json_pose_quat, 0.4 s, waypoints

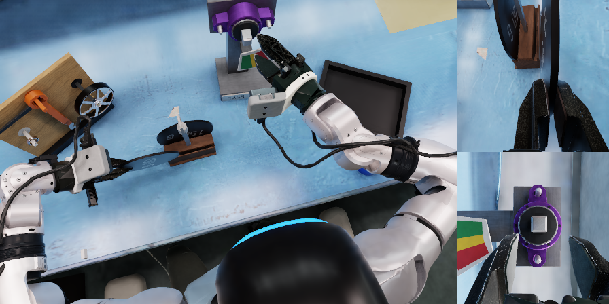R 374 -83 256, 91 42 -9, 10 -2 99, 43. L 264 199 125, 14 -74 -66, -99 -7 -14, 4. Camera 80 40 720, 27 -6 -96, -23 -97 0
{"right": {"position": [0.374, -0.083, 0.256], "rotation": [0.348, 0.416, 0.609, 0.579], "gripper": 0.043}, "left": {"position": [0.264, 0.199, 0.125], "rotation": [0.230, 0.647, -0.642, 0.340], "gripper": 0.004}}

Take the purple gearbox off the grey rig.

{"right": {"rotation": [0.349, 0.416, 0.608, 0.579], "gripper": 0.044}, "left": {"position": [0.276, 0.186, 0.130], "rotation": [0.240, 0.637, -0.645, 0.347], "gripper": 0.000}}
